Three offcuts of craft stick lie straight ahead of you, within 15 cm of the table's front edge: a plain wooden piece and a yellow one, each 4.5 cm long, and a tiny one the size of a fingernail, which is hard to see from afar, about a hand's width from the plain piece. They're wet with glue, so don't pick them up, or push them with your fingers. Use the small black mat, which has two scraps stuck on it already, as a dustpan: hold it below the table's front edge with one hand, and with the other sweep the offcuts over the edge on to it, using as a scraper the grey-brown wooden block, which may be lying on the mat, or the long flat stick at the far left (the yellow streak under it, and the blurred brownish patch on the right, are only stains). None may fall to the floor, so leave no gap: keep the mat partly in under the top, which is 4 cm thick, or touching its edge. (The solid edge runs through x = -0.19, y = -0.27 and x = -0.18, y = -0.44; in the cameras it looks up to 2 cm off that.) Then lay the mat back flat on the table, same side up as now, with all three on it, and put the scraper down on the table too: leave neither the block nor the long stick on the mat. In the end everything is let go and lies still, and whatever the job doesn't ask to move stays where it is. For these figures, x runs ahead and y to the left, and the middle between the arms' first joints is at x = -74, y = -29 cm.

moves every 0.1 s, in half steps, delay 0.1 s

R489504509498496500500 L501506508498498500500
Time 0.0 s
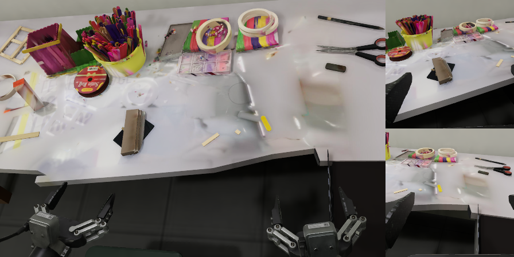C557 R514673319497525597600498504101e519653155 L417672331531527591595500468101e356649180

R478508517496492498500 L500510516496498500500
R460512533494488497500e549520540 L502518530492496501500
R449518542492484497500e557526556 L503524538488494501500
R448514540494482497500 L504520536490494501500
R450516540494482497500 L505520538492494501500
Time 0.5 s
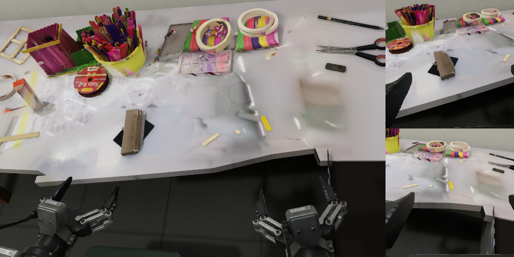C557 R506676325488531594599496513101e526656163 L417677336528534590596499471101e359654185

R447520545492482497500 L505524540490494501500
R447518547492484497500 L505524542490494501500
R447516547491482495500 L503522542490494501500
R445518547491482495500 L505526542488494501500
R449516546492482497500 L505524542488494501500e509524559
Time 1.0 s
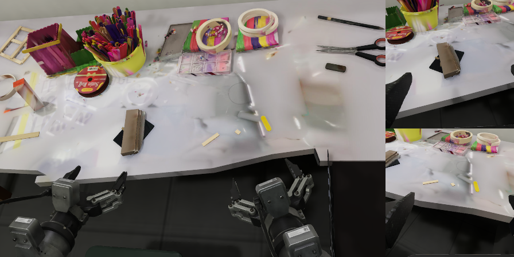C557 R491682337474540588595495530101e532664181 L418684347521544587597498477101e365662197

R445520545492482497500e528516583 L505522542490494501500e501520562
R447520547491482495500 L503524544490494503500
R447520545491482495500 L505526542488494503500
R447518547492482497500 L507524541488494501500e506514564
R447520547490482497500 L505524542490494501500e496508567
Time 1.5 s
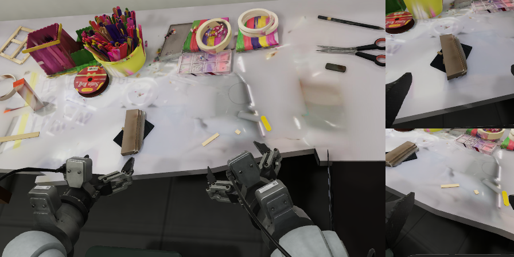C557 R478687347462548579589495546101e537667202 L419691357516553583599497483101e369668211

R447520547492484497500 L501524542490496503500
R447518547491484495500e515492593 L503528540488496501500
R447522545489482495500e517486595 L503526542488494501500e494500571
R455518544491484495500 L505524538490494503500e475490576
R471514530496490497500 L501512528495498505500
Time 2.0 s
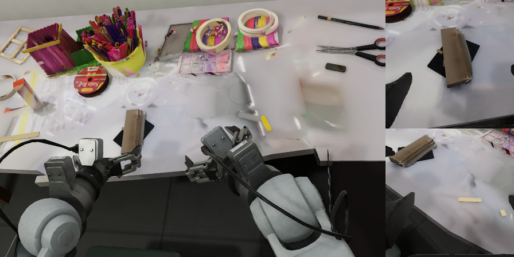C557 R466692357453555569582497558101e539667221 L419697366511561579599497488101e369669225

R474512521496492498500 L503512522496498502500
R476512521496492498500 L500514520494496501500e486492538
R474508521496492498500e510484549 L504514518494498501500e479486543
R480508519496492498500e515482542 L498506518497500504500
R488508516498494496500 L499508512
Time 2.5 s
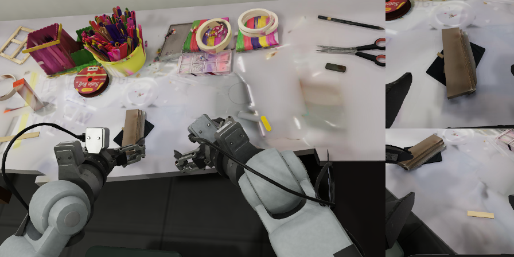C557 R459694362449558563577499564101e538664232 L419700371508565576600498490101e365667236

R490506513 L501508510498498500500e479486529
R485506510498496500500 L503508508e472482534
R487506508498494500500e511484527 L497506510498500502500
R489504511498496498500e515482528 L499506510496498502500
R493504511 L499506508e481484530
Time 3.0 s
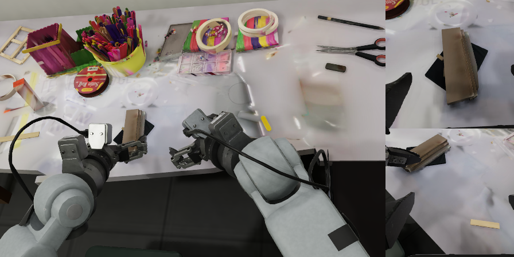C557 R456696365447560560575500567101e540662238 L419702373507566575600499492101e362664241

R495502505 L505502505e477482525
L494500503
hold
hold
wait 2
L500504502500500500489
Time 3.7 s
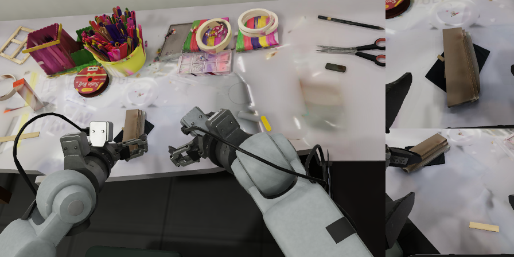C557 R455696366447560560574499567101e540661241 L419702374506567574600499492101e360662245

L500508504500500500489
L501514506500500500472e479482525
Re517488510 L501516508500500500478e474476531
Re522484512 L497522508498500502486
L500524504
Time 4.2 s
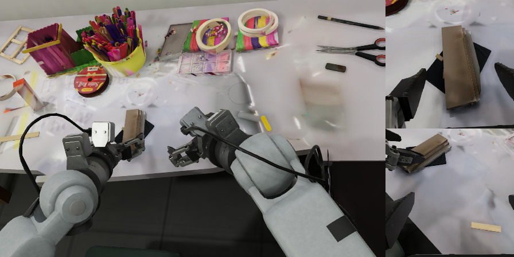C557 R455696365447560559574500567101e541660241 L420705375507567574600498493072e357660248

L500524502e486486516
L502520500e480482519
Re511490507 L496510500
Re511490507 L500504500
L500500502500500500460
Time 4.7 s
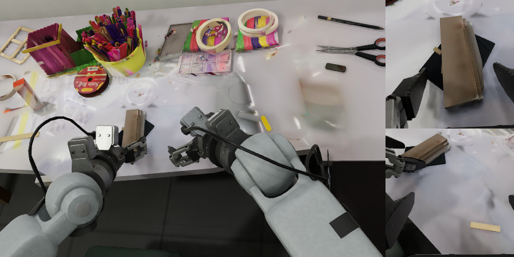C557 R455696366447560560574499567101e544658242 L420709375506567574600499493071e354657251

L498500502500500500460
L498500502500500500464
L498502502500500500483
L500500502500500500487
L500500500500500500487
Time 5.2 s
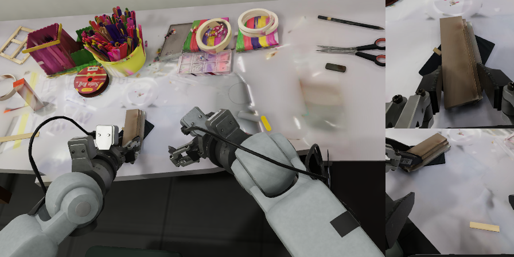C557 R455696366447560560574499567101e544658243 L420709376507567574600498493038e354657251

L500500500500500500487
R484504504500498500500 L500488500
R471508508500496500500 L500476500
R447512514500494500500 L492458503502504500490
R436518518500492500500 L487446506502506500490e458462519
R443516515498494500500e479490541 L485452506e456458523
R447518514498496500500e481486543 L487462506504516502490
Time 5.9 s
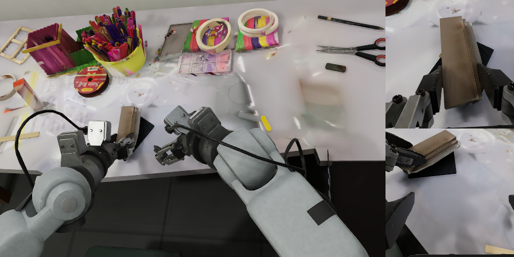C557 R445698368444560557571500570101e538658249 L418702375508568573600498491038e349653252

R440518519500494498500 L488478499502528500490
R439518513500492500500 L472484503500524502490
R441518515500494500500 L472486503500524502490e439428509
R446522519500496498500 L472488503502528502490e439420509
R441518515500494500500e469482542 L462492505502524504490
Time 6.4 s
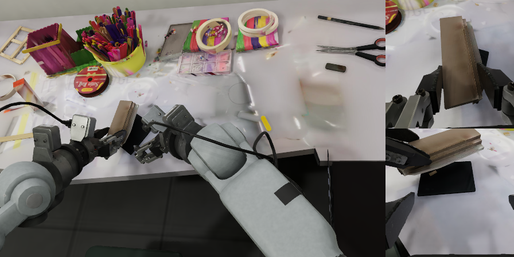C557 R429703373441560554568499574101e531655258 L414697375526567570594498466038e335638253

R471512510e494478533 L462492503500528502490
R498508504 L464492502500532500490
R502504500 L459492509502520504490
L468496506500516502490
Re512484513 L482496500500520500490e485464508
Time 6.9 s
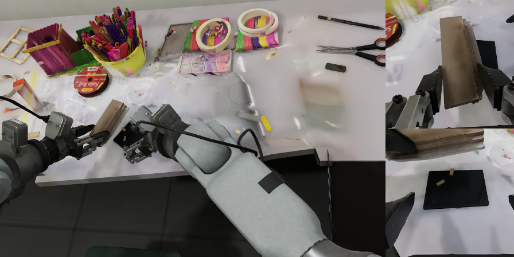C557 R425704374440560553566499575101e529653263 L408695375540567563585498447038e326625253

Re516480516 L469494508500516502490e485464508
L472496505500514502490
L482496504500510502490
L482498504500510502490
L484496504500512500490
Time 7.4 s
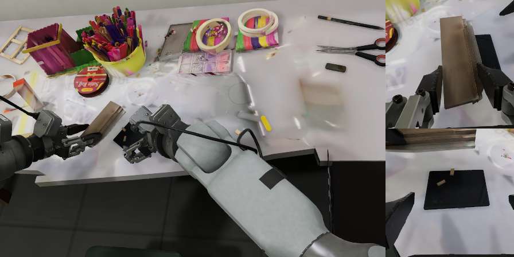C557 R425704374440560553566499575101e531651265 L404694374548567556577498436038e324619254

Re512482513 L478496505502512500490
Re512482513 L485498506502506502490
L490500503
hold
hold
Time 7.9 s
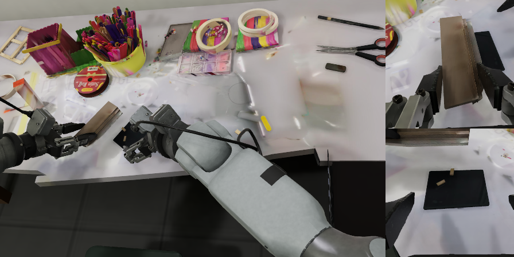C557 R425704374440560553566499575101e531649267 L401694375552567553573499431038e323618254

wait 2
R494510503
R489522507
R483536508500502498500
R481544510
R486540504e481496512
R496536498e493494509
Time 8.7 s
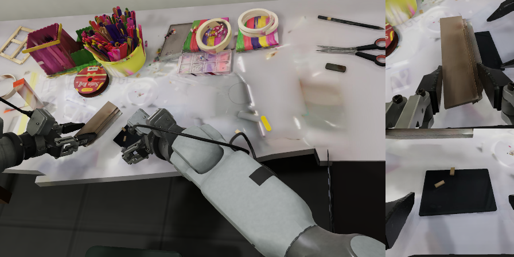C557 R421710376441560554567499574101e527649268 L401694375552567553573499431038e323618254

R504524502
R500516502
R498510498
R498508496
R500508496498500500480
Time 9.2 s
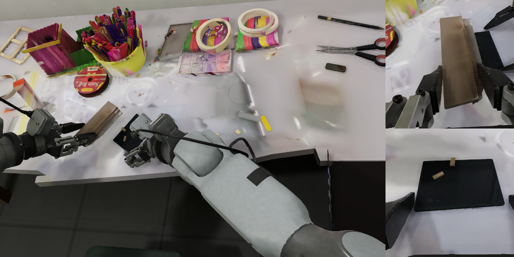C557 R421714377441560555567499574101e526649269 L401694375552567553573499431038e323618254

R500508496498500500480
R503508496498500498484
R505510495498500498490
R503510496498500498491
R503510496498500498491
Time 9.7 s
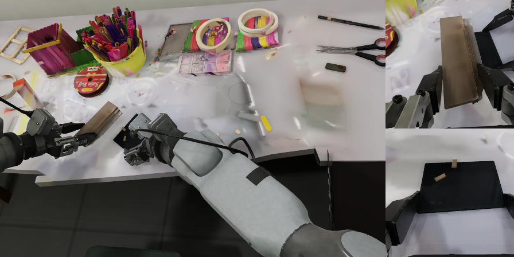C557 R421714377441559554567499574091e526649269 L401694375552567553573499431038e324619255

R503498496 L518504502500504500490
R503486496 L537506506500508500490
R509468493500504500490 L561512507498514498490
R513454490500506502490 L570514510498518498490
R510450485500506502490e538488495 L572514512498518500490
R524468469500514502490e546500476 L572514512498516500490
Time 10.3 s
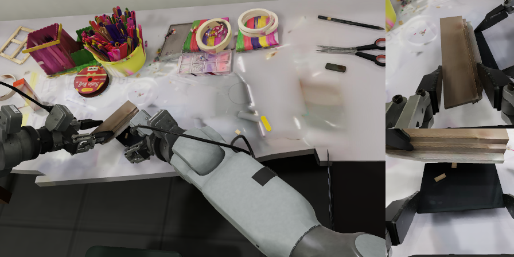C557 R424708375443561556570500572091e530649267 L413696376557567547565499424038e328622261

R541482457502520500490 L574512511500518498490
R545496442498522500490 L574514511500518498490
R519496459498512502490 L541510509498510500490
R520490465500514504490 L543510507498510500490
R544494461500522502490e531512456 L556512509498514500490
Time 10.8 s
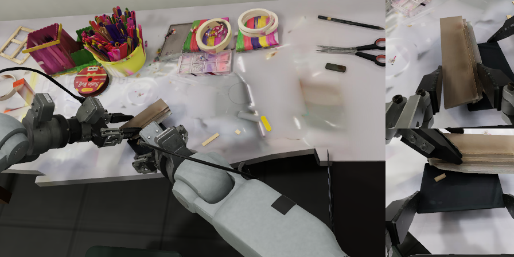C557 R435705368455560566582498558091e540652257 L429699378563568538553498415038e338627271

R552502443498524502490e538512447 L578514509498518498490
R525498461500514500490 L547508508500510500490
R521496459500514502490 L541510509500510500490
R541494459500522502490 L556514509500514500490
R552500445498524502490e526510451 L578514509498518500490
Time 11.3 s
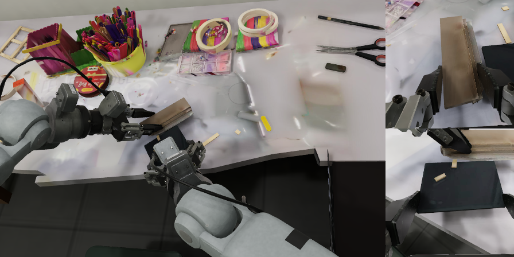C557 R446705359467560572590498543091e545655248 L442701380567568530543498410038e345629279

R526498465500514502490e521498477 L547510506498512500490
R526496467500514502490 L542508511500510500490
R541498457500520502490 L552514512500514500490
R552500445500524502490 L578514509498518498490
R528498464500514500490 L547510508498510500490
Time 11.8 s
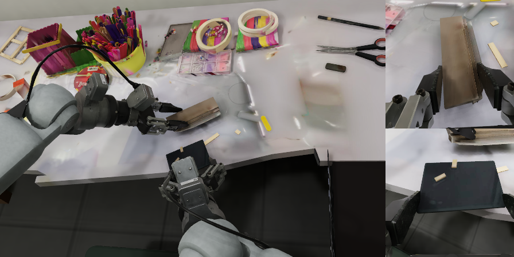C557 R459706348483560578597499523091e549657237 L460703381571568519529497404038e359631288

R526496467498516502490 L523514509500506502490
R546496462500524502490 L521522506500506502490
R550504448500526502490 L534524502498508500490
R543526455500520500490 L522526499
R534546464498516502490 L504530503
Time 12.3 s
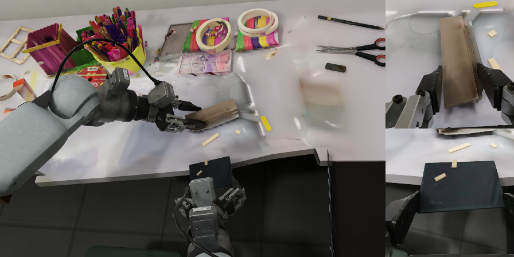C557 R469707339497560580600499505091e550659227 L467707382572568515523497403038e368631293

R527544475498512500490 L496526500
R512550484 L502516496
R502548496 L501510494
R499552494 L501510494
R500542496 L501510494
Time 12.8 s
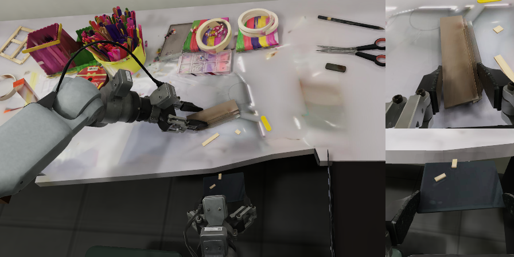C557 R473717336501560580600499499091e549661223 L466709383572568516524498403038e370632294

R498534496 L501510494
R498526496 L501508494
R498520496 L501508494
R498518496 L501508494
R498518498 L501508494
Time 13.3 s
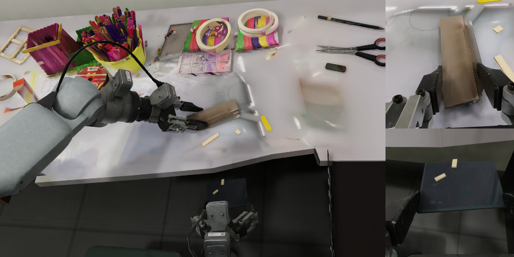C557 R473723336501560580600499499091e548662222 L466709383572568516524498403038e370632294

R498518498 L501508494
R498518496 L501508494
R498514496 L501508494
R496508497 L501508494
R496502498 L501508494
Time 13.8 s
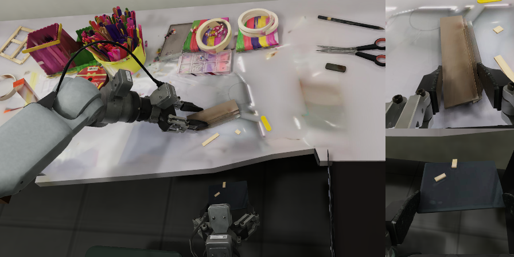C557 R473727336501560580600499499091e547662222 L466709383572568516524497403038e370632294

R496500498 L499508494
L499508494
L499508494
L499508494
L499508494
L499508494
L499508494
L499508494
L499508494
L499508494
L499508494
R499500512 L499504494
R499500526 L499502494
R504498550 L503502488
R508496566 L504502481
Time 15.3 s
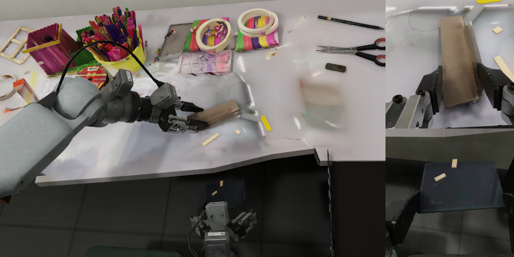C557 R472728339500561579600500500091e545663224 L467709383572568515524497403038e369632293

R509496559 L507502471
R508498547 L506502465
R505500526 L508502463
R505498511 L510502463
R504500503 L510502463
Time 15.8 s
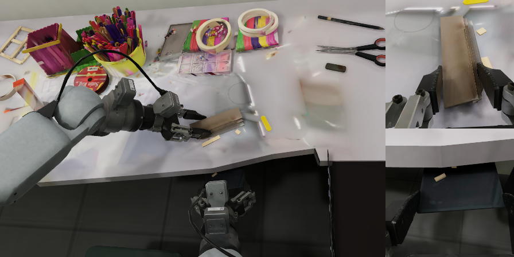C557 R472727348501560580600499500091e543663230 L469709377571568516524497403038e366633291

R504500503 L508502463
R504500503 L508502465
R504500503 L508502465
R504500503 L508502465
R504498502 L506502469
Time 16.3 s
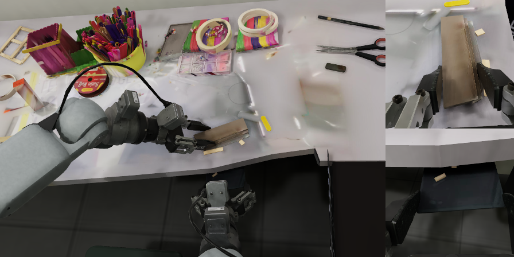C557 R473727348501560580600499499091e543663230 L471709368571568516524497403038e361635287

R502498502 L503502475
L500502484
L500502486
L500502486
L502502484
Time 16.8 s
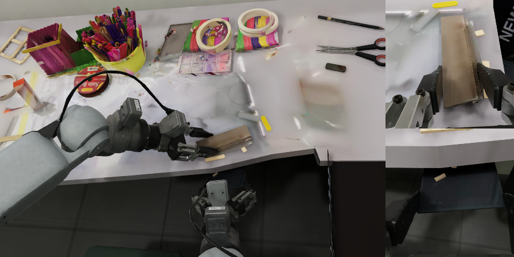C557 R473727349501560580600499499091e543663230 L472709365572568515524497403038e359635285

L502502482
L500502486
L499502490
L498502496
L496502497
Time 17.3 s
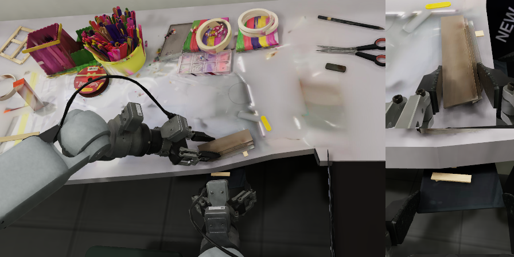C557 R473727349501560580600499499091e543663230 L473710362572568515523497403038e358636284

L496502498
L496502498
L496502498
L496502498
L496502498
L496502498
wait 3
R510500501
R520500500
R534498502
R540498501
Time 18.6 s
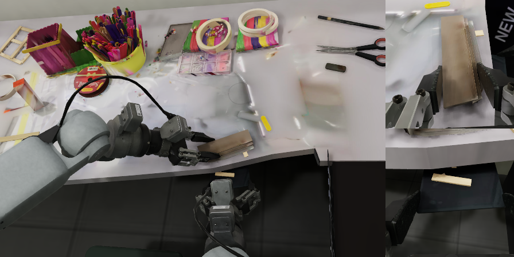C557 R477727349501560580600499499091e545662229 L473710362572568515523497403038e358636284

R536498502
R526498499
R510500497 L501500492
R504502498 L504500483
R498504496 L509500473
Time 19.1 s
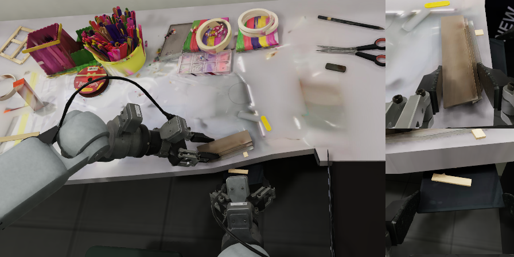C557 R483726349501560580600499499091e550659228 L472710361571568516524497403038e357636283

R498502496 L514500464
R498502496 L516500466
R498502498 L515500472
L509482491
L503462506
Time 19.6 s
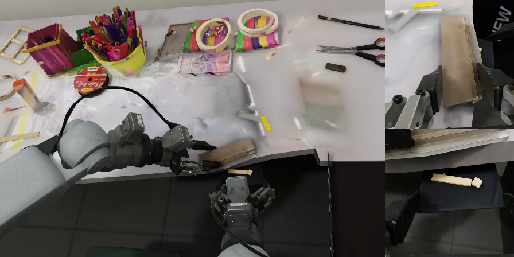C557 R483726349501560580600499499091e550659228 L474710356571569515524497403038e356636282

R509502495 L514464529
R519502492 L532470549
R533502490 L548478563503500496490
R535500488 L549480571
R525500491 L535480556
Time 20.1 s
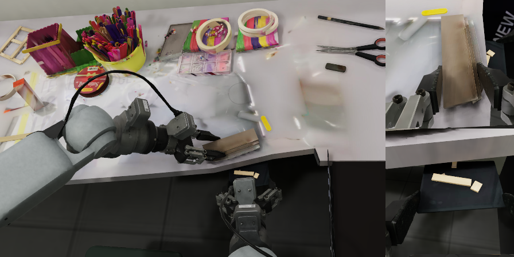C557 R487726348501560580600499499091e553658226 L477708363570570514523496403038e361635287

R523500491 L535480558
R527500491 L540484566
R527502491e514494478 L539480556
R523500491e510496479 L535480554
R521500489 L533484554
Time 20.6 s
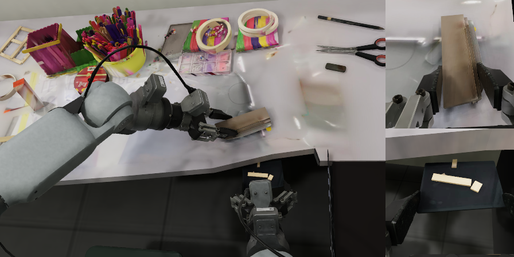C557 R494726346501560580600500499091e557655222 L484708376570570514524496403038e375633294

R527500491 L541480554
R513500494 L524480535
R504500498 L520484530
L524482529
L530480529
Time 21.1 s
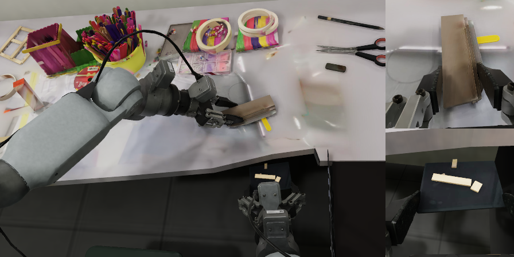C557 R498726345501560580600499499091e559654220 L488708384570570514524496403038e385631298

L525480527
L519482524
L521482522
L522480519
L522480519
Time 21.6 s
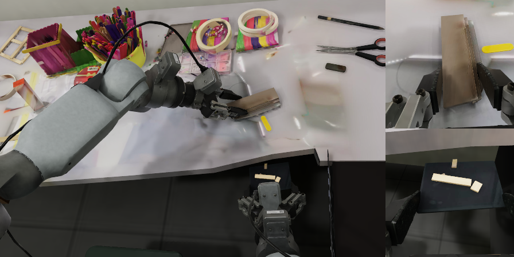C557 R498726345501560580600499499091e559654220 L491708388570570515524496403038e392630300

L520480518
L518482512
L515482506
L515482504
L517480504
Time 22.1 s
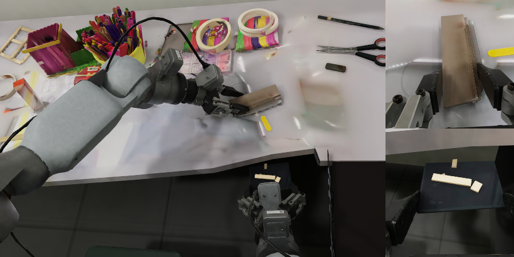C557 R498726345501560580600499499091e559654220 L491708389570570515524496403038e395629301

L517480504
L517480504
L517480504
L517480504
L515484504
L510490503
L504496502
hold
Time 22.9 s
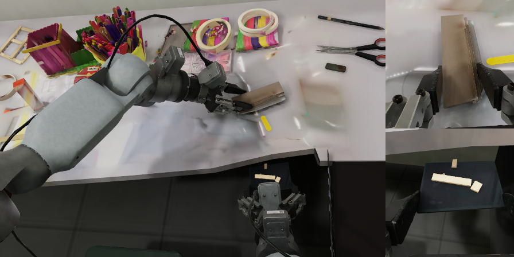C557 R498726345501560580600499499091e559654220 L493706390571569515523497403038e396629301

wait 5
L500506500
L500512500
L500522500
L500528498
L498522482498504500490
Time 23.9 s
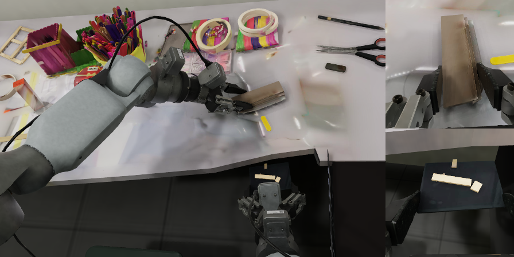C557 R498726345501560580600499499091e559654220 L493708390572568515524497403038e396629301

L494512468498506502490
L495506462500508502490
L497504460500510500490
L499504458500510500490
L497504460500508500490
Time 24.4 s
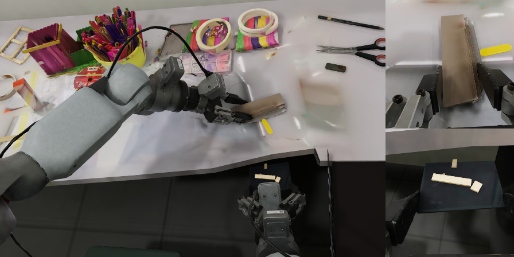C557 R498726345501560580600499499091e559654220 L492709383573568511518497402038e391631299

L497504460500508500490
L499504458500508502490
L497504460500508502490
L499504458500510500490
L497504462500510500490
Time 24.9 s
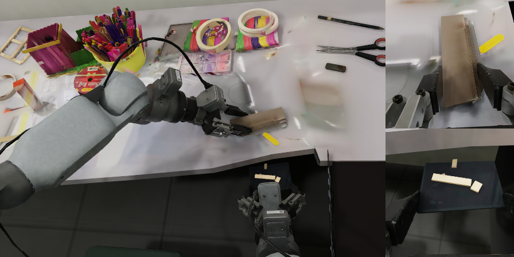C557 R498726345501560580600499499091e559654220 L492709374573568506511497401038e385632298

L496504468500508500490
L497504472
L498504482
L498504484500504502490
L498504482
